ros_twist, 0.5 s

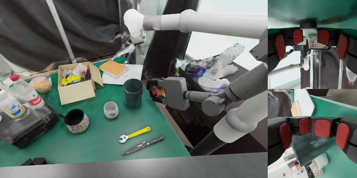R 721 -137 106, 64 55 -54, -49 -25 -84, 0. L 314 419 24, 81 -48 -34, 53 85 4, 11. Base. Head -3 48. Camera 135 -5 766, 67 -4 -74, -5 -100 0

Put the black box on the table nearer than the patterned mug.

right_twist: {linear: {x: 0.000, y: 0.000, z: 0.000}, angular: {x: 0.00, y: 0.00, z: 0.00}}
right_gripper: {position: 0.000}
left_twist: {linear: {x: 0.010, y: -0.061, z: 0.027}, angular: {x: 0.03, y: -0.01, z: 0.13}}
left_gripper: {position: 0.002}
cmd_vel: {linear: {x: 0.000, y: 0.000}, angular: {z: -0.002}}
head: {pan: 0.00, tilt: 0.00}
